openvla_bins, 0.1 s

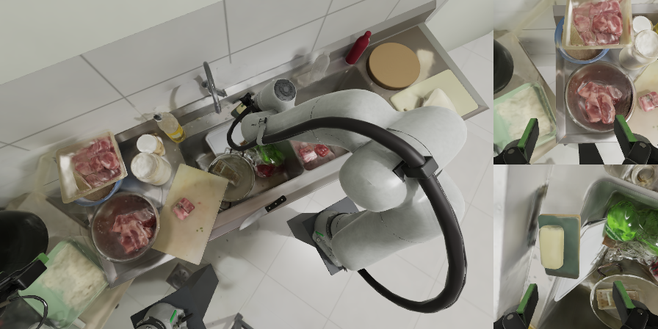R 17 -222 982, -27 -2 96, 70 68 22, 90. L -533 243 548, -22 -25 94, 90 -43 9, 91. Camera 1282, 0 -22 -98

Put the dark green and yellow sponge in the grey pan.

128 128 128 128 128 128 255 128 128 128 128 128 128 255
